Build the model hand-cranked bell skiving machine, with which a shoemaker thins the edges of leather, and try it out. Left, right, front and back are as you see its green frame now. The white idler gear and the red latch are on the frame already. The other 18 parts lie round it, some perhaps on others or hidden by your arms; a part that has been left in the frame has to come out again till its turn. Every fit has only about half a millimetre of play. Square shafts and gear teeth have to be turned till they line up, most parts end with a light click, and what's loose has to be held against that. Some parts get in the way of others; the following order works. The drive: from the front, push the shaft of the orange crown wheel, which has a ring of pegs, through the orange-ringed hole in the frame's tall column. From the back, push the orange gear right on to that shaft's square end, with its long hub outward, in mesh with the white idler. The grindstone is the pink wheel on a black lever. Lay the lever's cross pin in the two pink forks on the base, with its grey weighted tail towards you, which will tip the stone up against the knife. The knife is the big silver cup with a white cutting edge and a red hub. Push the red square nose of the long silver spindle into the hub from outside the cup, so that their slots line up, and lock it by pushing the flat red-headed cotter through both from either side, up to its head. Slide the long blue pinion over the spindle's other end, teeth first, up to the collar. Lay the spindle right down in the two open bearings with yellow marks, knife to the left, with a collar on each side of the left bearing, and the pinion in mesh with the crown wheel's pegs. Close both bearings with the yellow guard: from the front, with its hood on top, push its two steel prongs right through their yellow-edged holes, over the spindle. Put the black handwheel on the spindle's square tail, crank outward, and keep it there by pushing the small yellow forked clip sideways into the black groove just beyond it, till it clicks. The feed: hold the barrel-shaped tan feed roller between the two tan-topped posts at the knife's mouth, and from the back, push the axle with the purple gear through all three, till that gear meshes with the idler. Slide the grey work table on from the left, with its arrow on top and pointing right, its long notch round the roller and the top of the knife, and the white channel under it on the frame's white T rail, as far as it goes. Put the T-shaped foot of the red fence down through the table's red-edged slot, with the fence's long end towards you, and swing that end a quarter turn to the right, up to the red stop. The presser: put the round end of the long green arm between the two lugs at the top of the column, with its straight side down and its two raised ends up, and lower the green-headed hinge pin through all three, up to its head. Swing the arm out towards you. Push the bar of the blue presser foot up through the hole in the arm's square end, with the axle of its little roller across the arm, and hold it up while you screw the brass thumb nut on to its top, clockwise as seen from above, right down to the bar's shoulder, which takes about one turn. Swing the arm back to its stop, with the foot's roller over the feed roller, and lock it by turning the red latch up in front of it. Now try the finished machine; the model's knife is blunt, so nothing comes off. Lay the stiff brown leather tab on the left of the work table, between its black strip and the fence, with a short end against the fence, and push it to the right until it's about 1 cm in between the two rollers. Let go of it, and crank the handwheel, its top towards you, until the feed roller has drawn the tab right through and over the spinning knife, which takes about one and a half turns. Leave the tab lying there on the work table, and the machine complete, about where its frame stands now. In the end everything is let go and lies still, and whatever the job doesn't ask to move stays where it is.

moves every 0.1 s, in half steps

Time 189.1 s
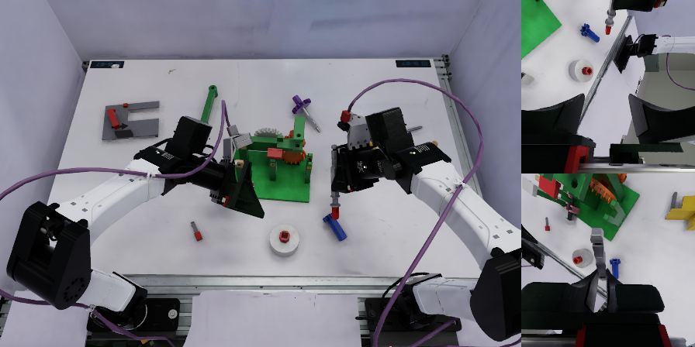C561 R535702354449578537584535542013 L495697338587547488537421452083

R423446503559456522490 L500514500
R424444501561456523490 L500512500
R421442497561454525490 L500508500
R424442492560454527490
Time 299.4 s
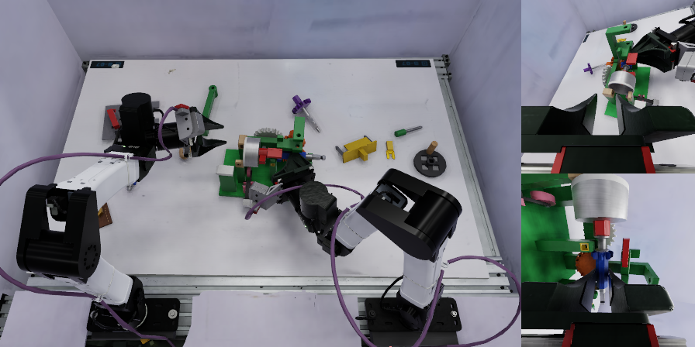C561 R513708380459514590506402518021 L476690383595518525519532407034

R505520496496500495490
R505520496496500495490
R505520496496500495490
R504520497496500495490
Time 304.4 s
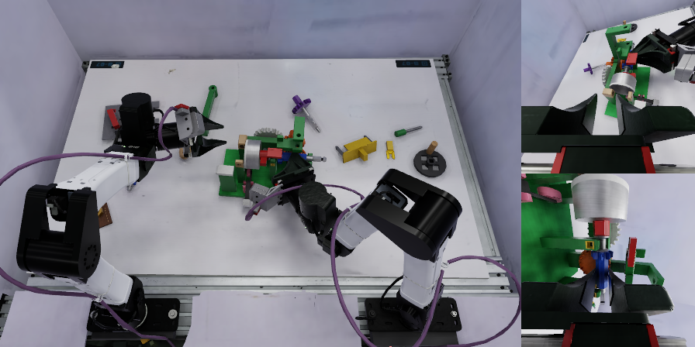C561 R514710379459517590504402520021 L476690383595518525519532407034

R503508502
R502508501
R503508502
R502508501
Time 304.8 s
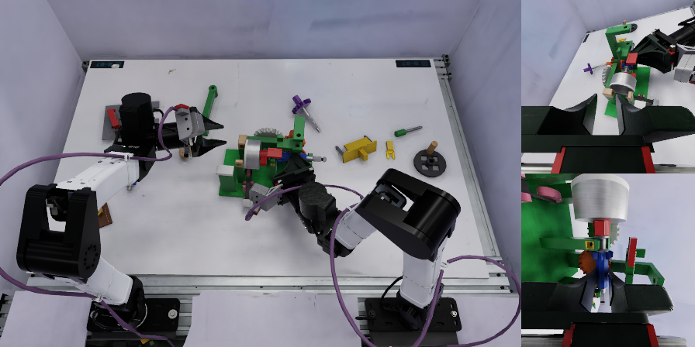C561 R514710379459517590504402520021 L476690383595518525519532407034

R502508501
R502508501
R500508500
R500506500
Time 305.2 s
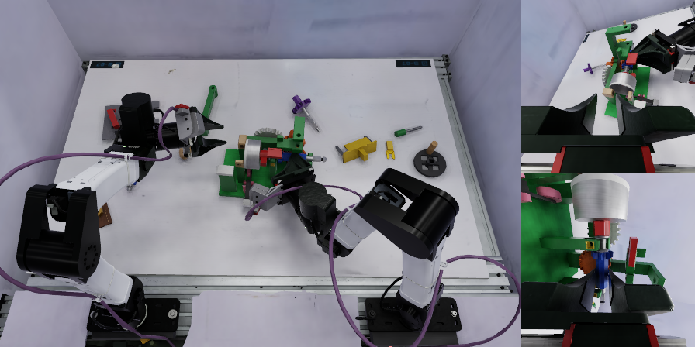C561 R514710380460516590505402520021 L476690383595518525519532407034

R498506499
R500506500
R498506499
R498506499
R500504500500500500490
R500500500
R497500496
R495502493497500496490
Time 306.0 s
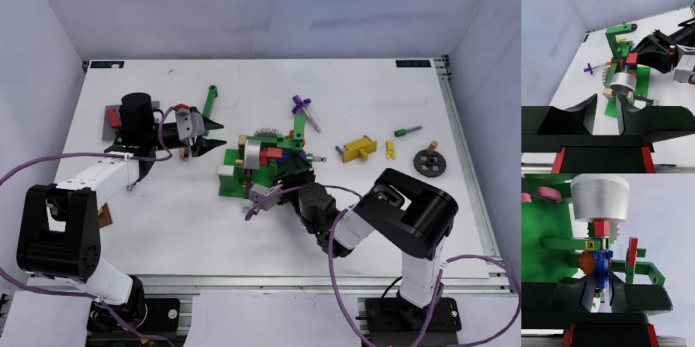C561 R514710380460516590505402519021 L476690383595518525519532407034

R497504494
R500506496
R501508498
R501510498
R501512498
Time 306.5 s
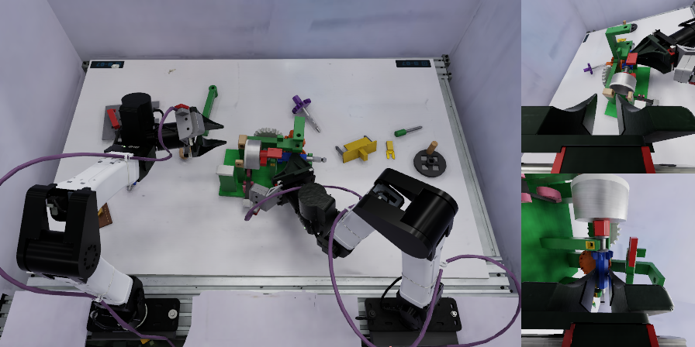C561 R514711379460516590505402519021 L476690383595518525519532407034

R501512498
R501512498
R501510498
R501510498
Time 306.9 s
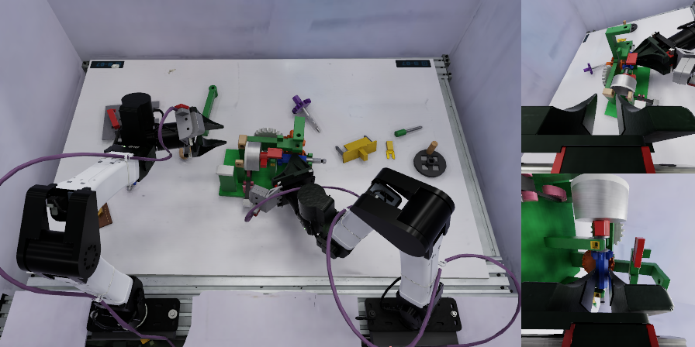C561 R514712379460517590503402520021 L476690383595518525519532407034

R501510498
R502508501
R502508501
R502508501502502501490
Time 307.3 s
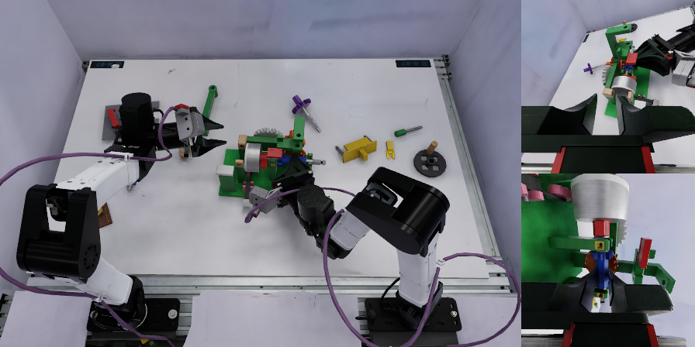C561 R514714379460518590503402521021 L476690383595518525519532407034

R502508501
R502508501
R503506499
R504506500
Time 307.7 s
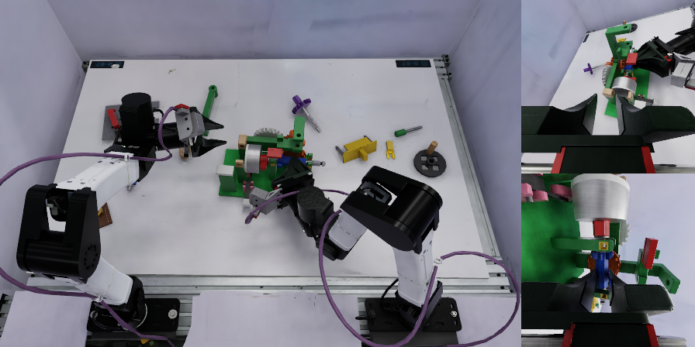C561 R514715379460517590504402520021 L476690383595518525519532407034

R504510500498502499490
R505514498496502495490
R506520497494502494490
R506520497494502494490
R507526495493502492490
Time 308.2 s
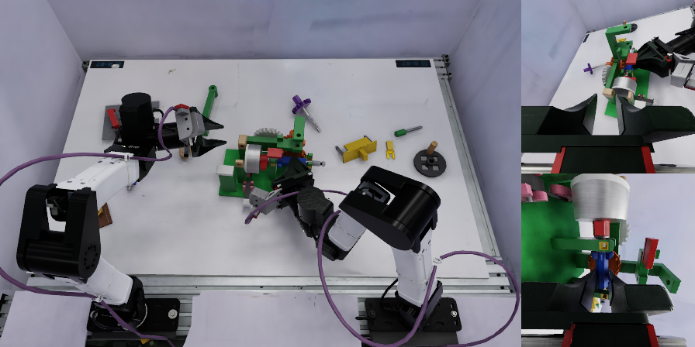C561 R514715379460517590504402520021 L476690383595518525519532407034

R510532494490502490490
R510530494491502491490
R510532494490502490490
R510536494489502487490
R510536494489502487490
R511536492489502487490
R511534492489500487490
R511534492489502487490
R510536494489502487490
R511536492489500487490
R510534494490502490490
R510534494490502490490
R508534493490500490490
R510534494490500490490
R507528495491500491490
R505522496493500492490
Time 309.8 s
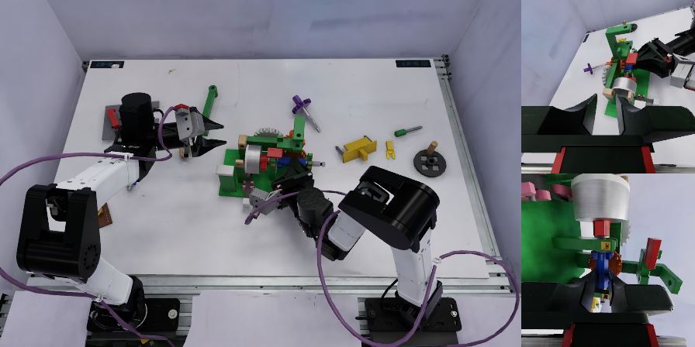C561 R514716379460517590503402520021 L476690383595518525519532407034

R500514496496500495490
R497506496498500499490
R499502497
R497500498499500502490
R497500498500500500523
R498500499500500500523
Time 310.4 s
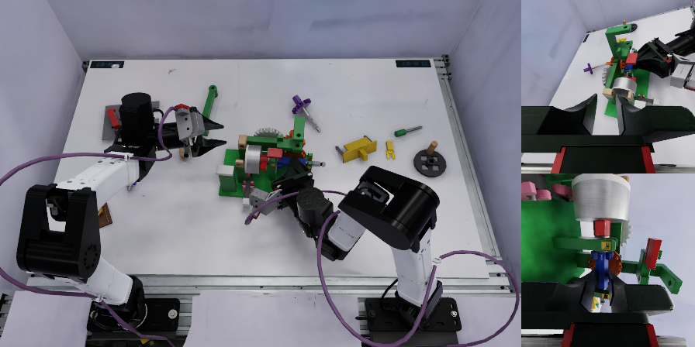C561 R514717379461518590502402521031 L476690383595518525519532407034

R498500499499500502522
R493486501503498506500
R490478501507498508500
R493478501507498508500
R493478501507498508500
R493480501507498508500
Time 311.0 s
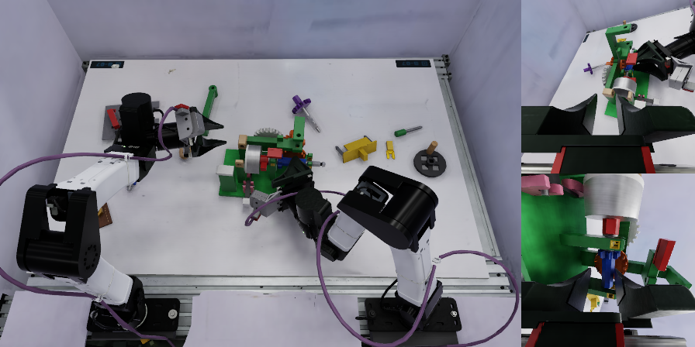C561 R514718379462521590500403522043 L476690383595518525519532407034

R493480501507498508500
R494484499505498507500
R497490494
R498496492499500502500
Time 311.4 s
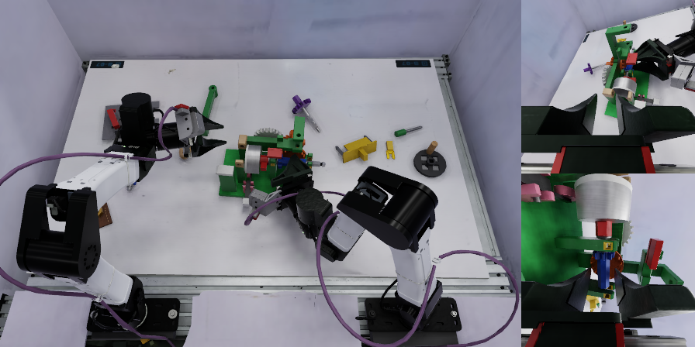C561 R513717379461518590503402520043 L476690383595518525519532407034

R500500488
R502500492
R505500496
R507498499
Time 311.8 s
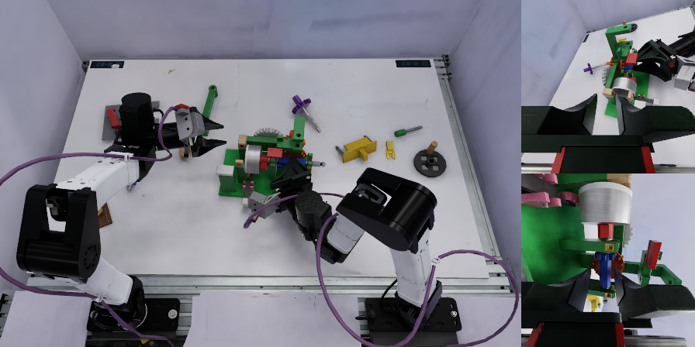C561 R513717378460518590504402521043 L476690383595518525519532407034

R507498499
R508492491
R510488483
R511476465
R509464455502500501500
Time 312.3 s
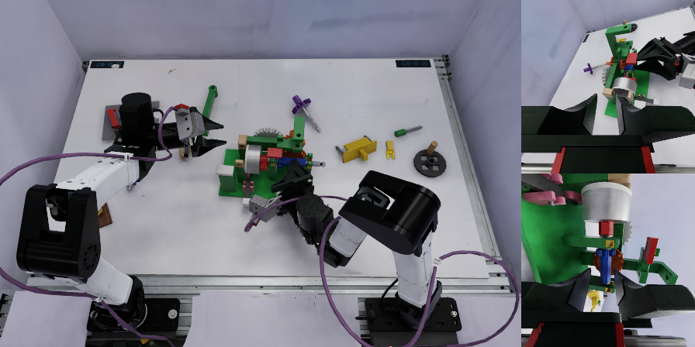C561 R513716374460518590503402521043 L476690383595518525519532407034

R510444446
R512432442
R519418442
R527412440496506495500
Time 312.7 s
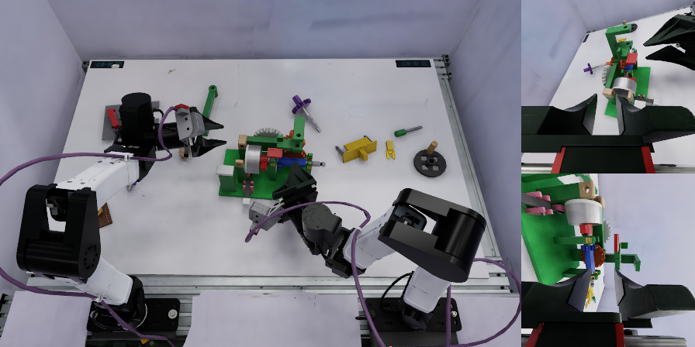C561 R513701365457512589508402517043 L476690383595518525519532407034

R541432452488510493500
R552458465481512489500
R563494499467516489500
R563512526459518491500
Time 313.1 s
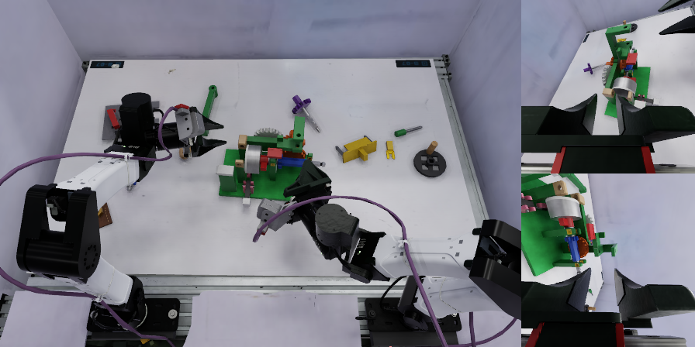C561 R519689360460514590514403522043 L476690383595518525519532407034

R558518551453520499500
R557522562450520507500
R550532558448518512500
R545536551447514516500
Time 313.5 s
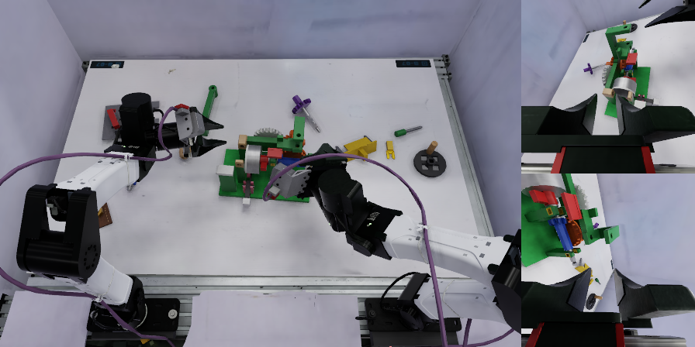C561 R529689370472530591523410537043 L476690383595518525519532407034

R544538545449514522500
R543540542450514524500
R544542536450516524500
R544540532450516527500
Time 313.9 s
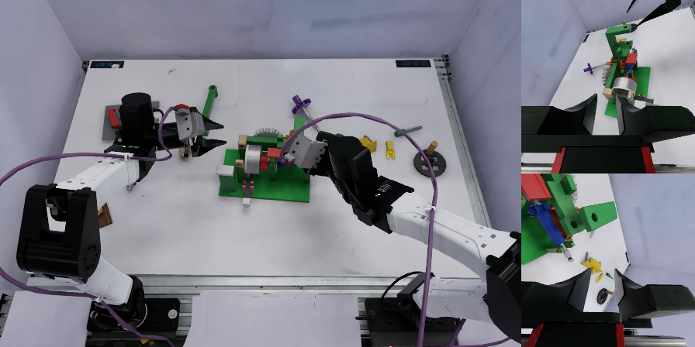C561 R538692378478544587539422550043 L476690383595518525519532407034

R544536527453518531500
R545534523455520532500
R543536517456520533500
R541536516458520534500
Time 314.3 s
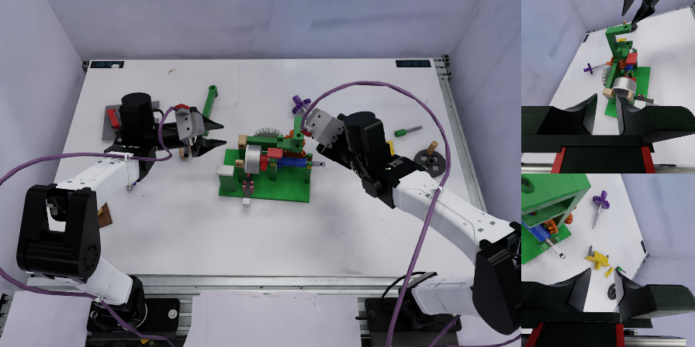C561 R546696383482556581557439556043 L476690383595518525519532407034

R541538514459522537500
R541538514461522538500
R539542513462524538500
R536546513464524539500
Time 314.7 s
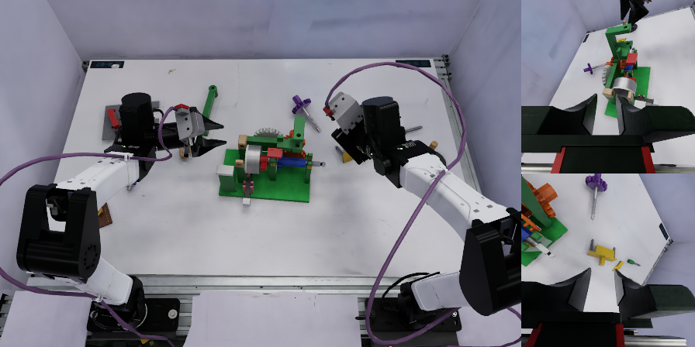C561 R555702386483566573573459554043 L476690383595518525519532407034

R533558514466524540500
R530566517467524539500
R516548512476516530500
R511540513482514529500
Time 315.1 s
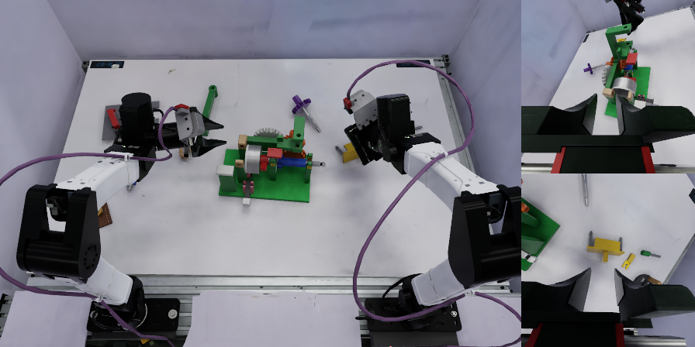C561 R561712388483574565585478547043 L476690383595518525519532407034

R506530515488512525500
R508530518491512525500
R512530520490512522500
R506518517495506518500
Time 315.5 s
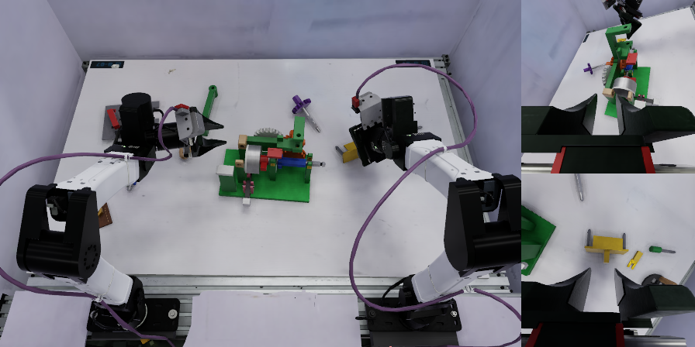C561 R563718388481576562590489542043 L476690383595518525519532407034

R504512514496504516500
R503508515498504515500
R504510514498504512500
R507514513498504512500
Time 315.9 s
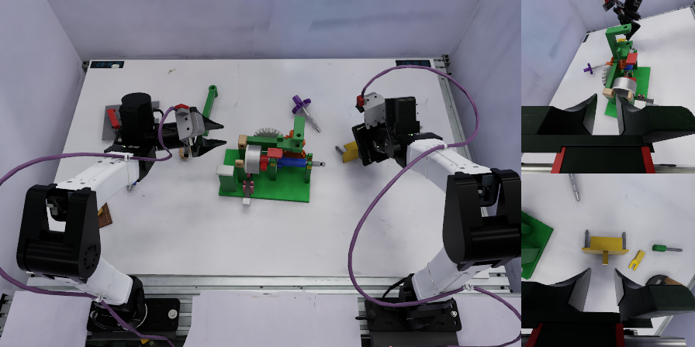C561 R564720389480576561592494538043 L476690383595518525519532407034

R506516510496502511500
R506516510496502511500
R505514507496502511500
R502508505497500510500
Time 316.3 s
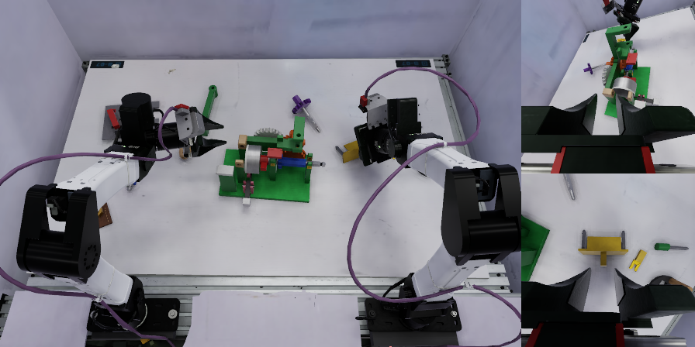C561 R565723390479577561593497536043 L476690383595518525519532407034

R500502504498498508500
R500500504499498506500
R500502504
R500502504
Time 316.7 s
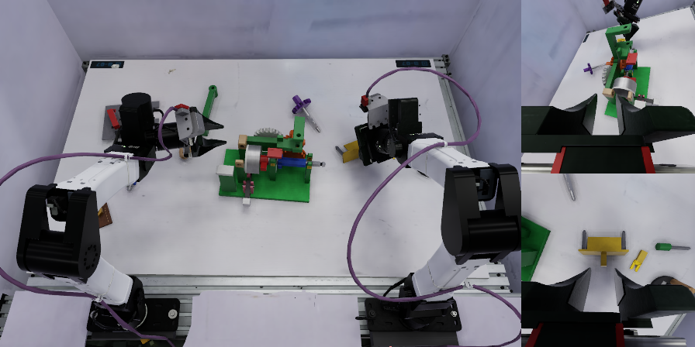C561 R565723390478577560593499536043 L476690383595518525519532407034

R500500504
R500498504
R499494506
R499494506
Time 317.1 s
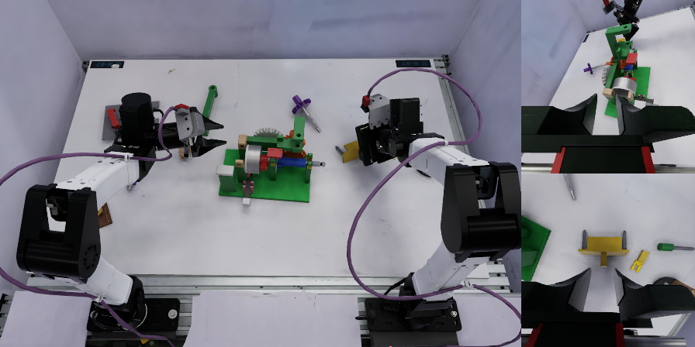C561 R565723390476577560593501536043 L476690383595518525519532407034

R500494504
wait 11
R496512495498498499500
R492522493497498498500
R492524493
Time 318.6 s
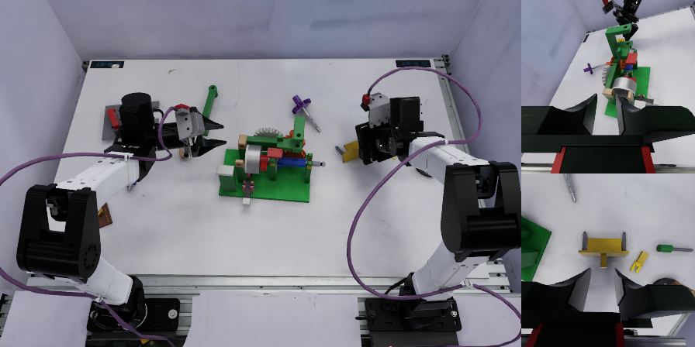C561 R564724391476577559593501536043 L476690383595518525519532407034

R492524493
R496518495
R496512495
R496512495
R496512495
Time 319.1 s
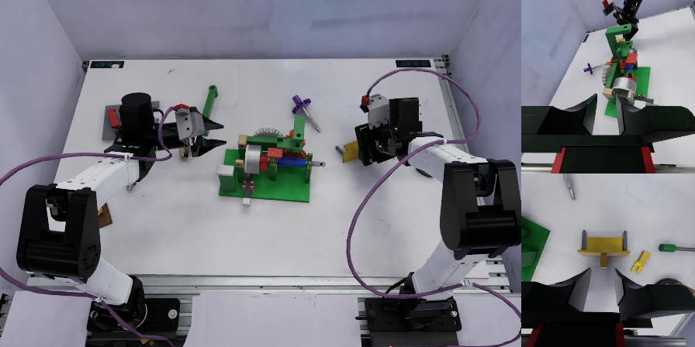C561 R564725391476577559593501536043 L476690383595518526519532407034

R496518503
R498524508
R498530512501500498500
R498526515
